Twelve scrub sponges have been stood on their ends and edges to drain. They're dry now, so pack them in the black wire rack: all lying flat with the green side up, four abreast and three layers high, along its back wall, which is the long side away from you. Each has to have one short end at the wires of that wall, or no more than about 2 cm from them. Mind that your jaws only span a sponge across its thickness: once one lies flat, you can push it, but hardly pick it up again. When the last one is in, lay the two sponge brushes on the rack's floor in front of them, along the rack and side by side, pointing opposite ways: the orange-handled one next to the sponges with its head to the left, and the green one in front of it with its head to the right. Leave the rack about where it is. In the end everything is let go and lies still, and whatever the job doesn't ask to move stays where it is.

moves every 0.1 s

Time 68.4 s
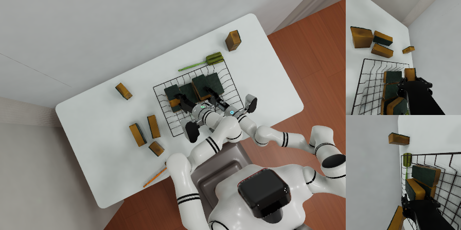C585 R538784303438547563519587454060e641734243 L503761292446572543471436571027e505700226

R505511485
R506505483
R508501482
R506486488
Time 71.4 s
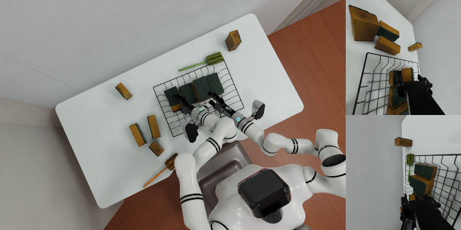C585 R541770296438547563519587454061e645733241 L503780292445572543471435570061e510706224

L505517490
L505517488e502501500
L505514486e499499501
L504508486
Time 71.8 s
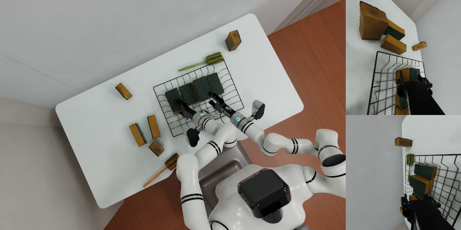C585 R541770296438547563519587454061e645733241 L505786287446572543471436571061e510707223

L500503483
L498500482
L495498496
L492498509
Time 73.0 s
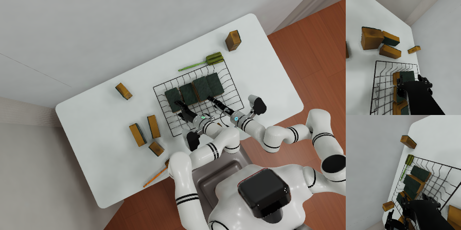C585 R543769291448569550556572459061e633727261 L504771283446572543474437573061e503698227

R500496493500493491500 L489488502496507505500e491483504
R503499490498490486500 L482493505493512508500
R500496489498488485500 L474495506492513508500
R501497489498488485500 L470497507492513508500
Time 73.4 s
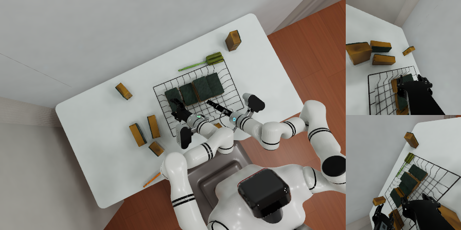C585 R544768286456580541574558466061e625722268 L497769285446571546495443582061e497692227

R502497489498487486500e476486516 L465498507492513508500
R502497489497487486500e478486513 L464499508492513507500
R502499488496488487500 L462500508492512507500
R501499488497487488500 L462501508492512508500
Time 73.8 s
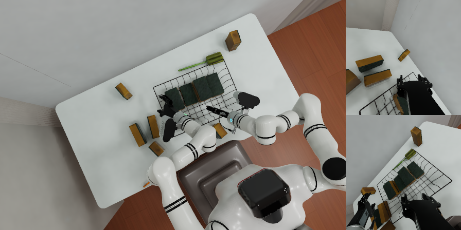C585 R545768281467590529589540479061e616717274 L483769289447570548519455587061e487687224

R501499494498492492500 L476500505495507505500e484504489
R502498495498492493500 L476500505496507504500e483506487
R503499491496489490500 L469505504493511506500
R502499495497493493500 L473502503495506505500
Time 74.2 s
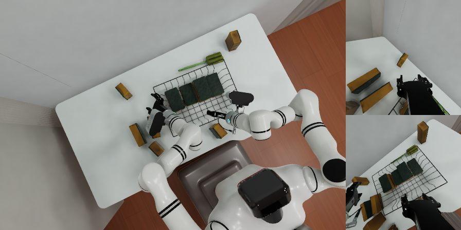C585 R546768277474595520595528490061e611712277 L472769291448570549534465587061e480687219

R501498495497492493500 L474500505496507505500
R503500491496488490500 L471504507493512506500e485502487
R501499494498492494500 L474501504495506505500e488506488
R501499494497492494500e492484508 L474503503495506505500
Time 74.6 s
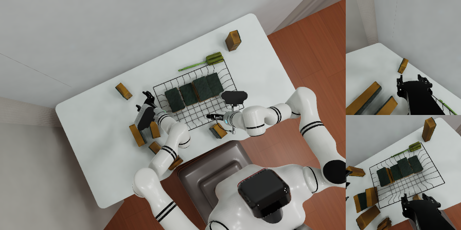C585 R547768274482598512598518502061e607708278 L462770294449570550548475584061e476687216

R504500491494487491500e489480508 L471506507492512507500
R501498496497492494500 L477502504496507504500
R501498496496493495500 L480502504496507504500e492505491
R502500492494489493500 L479505506493511506500e493507491
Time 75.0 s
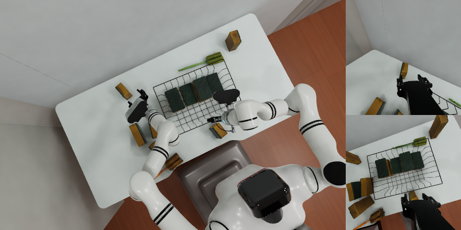C585 R548769270491600502598508516061e603703280 L453771297450570552563488577061e474686213

R501499495496493494500 L479505501495506504500
R501499493496492494500 L486505503495507504500
R502500492494489494500 L487505505494510506500
R501500494495491495500 L490504504496508504500
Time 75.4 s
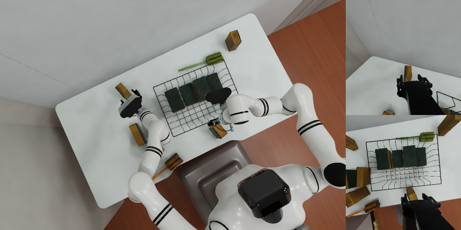C585 R549769267500600494596502529061e599700280 L447773298451570552572499569061e473687212

R501500493494491495500 L496501502498504501500e498507495
R502501491492488494500e487488500 Le498509495
R501500494494492496500e490489500 L498504497
R500500497495493496500 L500503498
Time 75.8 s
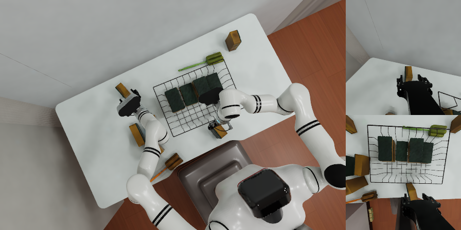C585 R550769264508598484590500543061e594697280 L446773298452571552573500568061e472689211

R502501496493490495500
R502501495494492496500
R502502495493491495500
R502504495490487494500
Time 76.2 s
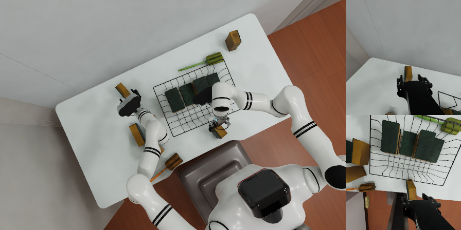C585 R551770262517595475582500557061e589695278 L446773298452571552574500568061e472689211

R500502497494493496500
hold
hold
hold
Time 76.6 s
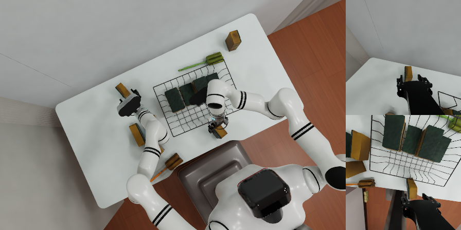C585 R550771262520594472580500559061e586694276 L446773298452571552574500568061e472689211

hold
R503512497500498500500 L494512507500502500500
R506524494500497500500 L488524514500504500500
R505518494 L494520508
R504515495 L498516508
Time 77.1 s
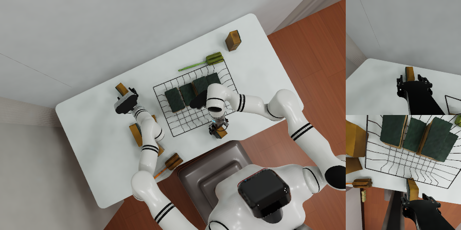C585 R552777260521594473579500562061e587698275 L442779302453571553576500565061e476694212

R504518495 L493517513
R505519494500500500494 L493516513500501499494
R503515495500500500494 L499514512501501499494
R502508498500500500488 L501507508501500499488
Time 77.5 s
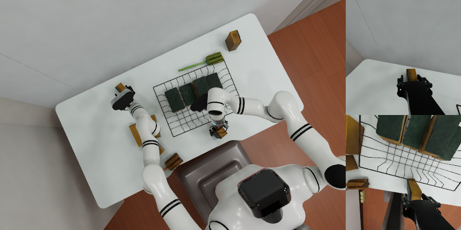C585 R553783258521594473578500562055e588701274 L438785306454571553576501565055e482698216

R501503499500500500488 L505503504501500499488
R500501501500500500488 L503499503501500499488
R500501501500501500488 L501499501500501500488
R500500500500501500488 L500499501500500500488
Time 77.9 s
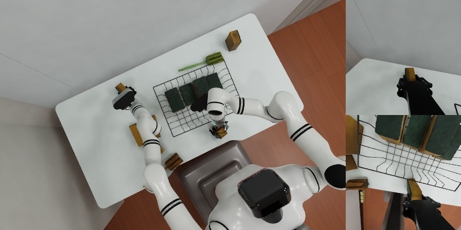C585 R553783258521594473578500562038e588702274 L439786306454571554576500565038e484699216

R500500500500500500488 L499499501500500500488
R500500501500500500488 L501499501500500500488
R500500501500500500488 L502500501501500500488
R500500500500500500488 L500500500500500500488
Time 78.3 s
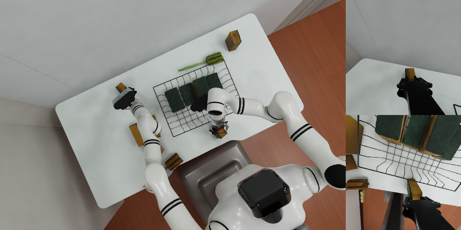C585 R553784258521594473578500562027e588702274 L439785307454571554576500565024e484699217

R500500500500500500488 L498500499499500500488
R500500500500500500494 L499499500500500500494
R500500500500500500494 L501500501501500500494
R501478500500500500494 L502477500500506502494
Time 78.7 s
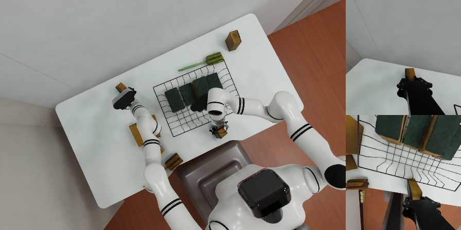C585 R554782258521594473579500562027e589701275 L441784307456571555577500563024e482697216

R503457500500500500504 L504455499498512504504
R507449503501501502500 L499443498499514506500
R511451506502502502500 L502446496499515507500e468466475
R511466509502507506500e530482521 L511456497499517507500e476474476
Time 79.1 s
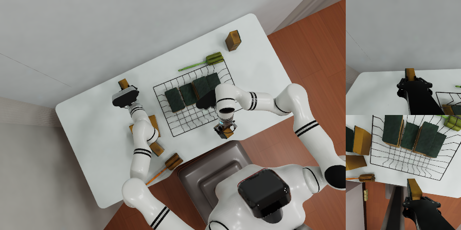C585 R556763258517595473581502559027e594695280 L446765307464569563590507543024e469684208

R508480510503512511500e542489521 L513467494500516507500
R507492508502508507500 L506483495500509504500
R505495508502508507500 L510486497500510505500
R503493507502512510500 L520485496500515507500
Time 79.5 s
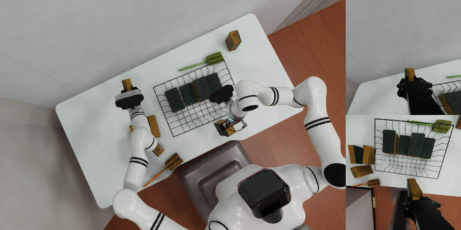C585 R558759261501597475588511547027e607693285 L452757305471567569595515526024e464678202

R506494511503514511500 L526484498501518507500
R506496513503515512500 L523488496502517508500
R505498514503515512500 L525492495502517508500
R505499514503515511500 L527495495502517508500
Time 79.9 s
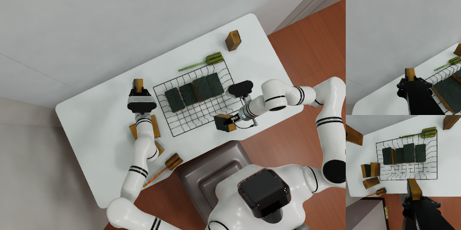C585 R559756266479596482592526528027e624697285 L464752304483562576597526501024e461676197

R504500514503514512500 L527497496503516509500
R504501515503514512500e544509488 L528500495503516509500
R505502515502515511500e542510485 L530504495503516509500
R504502516503515511500 L532505495503516509500
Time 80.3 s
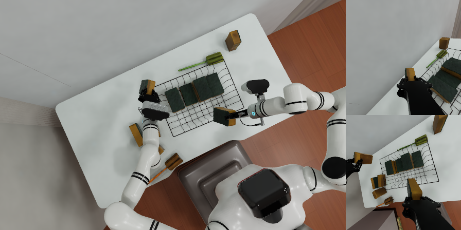C585 R559756272460591493591541511027e640701280 L475752303493557582590540480024e460680193

R503503516503515512500 L533507495504516509500
R502503515502515512500 L532507496505516509500
R502504516502515511500 L532510495505515509500
R501505516502514512500 L532510495505515509500
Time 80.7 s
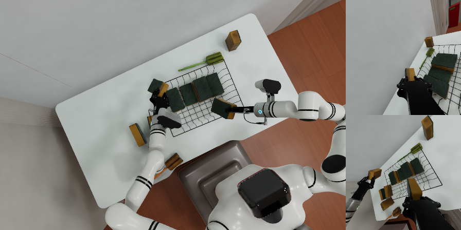C585 R559757280444583507583556496027e653709268 L488754301504550586576554464024e460688189

R500505516502515512500 L533511494506515509500
R501506516502516512500 L531512495506515509500e507533486
R499505515502514512500 L531515494506514509500
R499507516502514512500 L531515494507513508500
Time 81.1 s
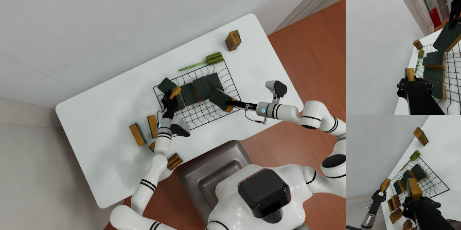C585 R558758288434571524569570483027e659719251 L500758300516543589558569456024e463701183

R498507517502515513500 L531515494508513509500
R498507517501515513500 L529515495508513510500
R498507518501515513500 L529516494508513510500
R498508519502515513500 L528516495509512509500
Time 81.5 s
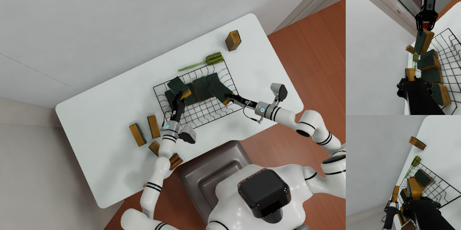C585 R557760296428557541551582474027e657727231 L511763299527534590536583458024e472715177

R498509519502516512500 L526518494509512508500
R498509519502516512500 L526518494508512508500
R496508517502514513500 L523515494508511507500
R497508515501513511500 L518509497509510506500
